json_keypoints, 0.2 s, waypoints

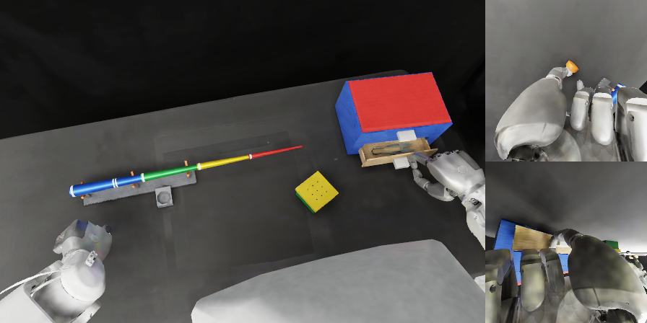R 439 -436 29, 47 21 -86, -88 9 -47, 0, tips -34 -91 189, -33 -95 188, -19 -77 100, 0 -79 94, 19 -84 81. L 390 358 54, 12 48 -87, 97 -25 0, 34, tips -45 77 197, -42 118 197, -17 76 101, 2 78 95, 22 81 85. Camera 191 52 875, 38 -8 -92, -20 -98 0
{"right": {"points": [382.3, -461.4, 131.5, 447.8, -437.3, 33.4, 430.2, -435.6, 24.1], "thumb": [-34.0, -91.2, 189.1], "index": [-33.2, -95.0, 188.4], "middle": [-18.9, -76.7, 99.8], "ring": [-0.2, -79.0, 93.8], "little": [19.3, -84.1, 81.2]}, "left": {"points": [375.5, 300.6, 158.1, 415.8, 351.1, 53.4, 363.4, 364.4, 53.7], "thumb": [-45.3, 76.7, 197.1], "index": [-42.0, 117.6, 197.4], "middle": [-16.5, 76.1, 101.2], "ring": [1.9, 78.0, 94.7], "little": [21.6, 80.9, 84.9]}}

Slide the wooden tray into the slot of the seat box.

{"right": {"points": [383.1, -460.7, 133.4, 448.9, -436.6, 35.5, 431.3, -434.9, 26.1], "thumb": [-34.1, -91.0, 189.3], "ring": [-0.2, -78.9, 93.9]}, "left": {"points": [375.6, 300.5, 158.3, 417.0, 350.7, 53.6, 362.4, 364.7, 53.9], "index": [-41.9, 117.2, 197.3], "ring": [1.9, 78.0, 94.6], "little": [21.5, 80.9, 84.9]}}
